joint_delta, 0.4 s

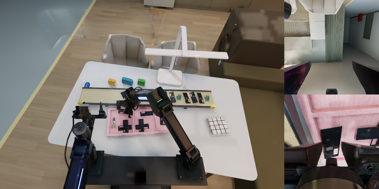R joints 38 151 102 -23 -16 -51, 369 116 46, 0 41 -91, -100 -1 -1, 36. L joints -2 1 0 0 -1 0, 247 263 356, 100 3 -4, -3 100 -1, 84. Camera -151 -13 1073, 55 2 -84, 4 -100 0

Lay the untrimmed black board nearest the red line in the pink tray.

R504550529512485470486
